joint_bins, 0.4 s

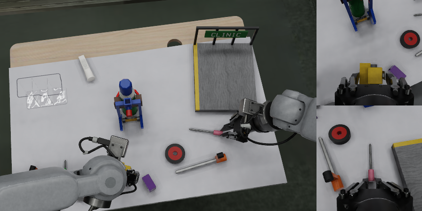R joints 36 36 -111 92 60 -10 -26, 455 -215 9, 13 43 -89, 95 -30 -1, 13. L joints -29 -46 84 -124 -138 22 -60, 363 91 82, 23 -10 -97, -40 -92 -1, 57. Camera 107 29 1270, 35 -5 -94, -14 -99 0

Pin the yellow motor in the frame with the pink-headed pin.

125 127 133 128 126 125 128 0 128 128 128 128 128 128 128 46
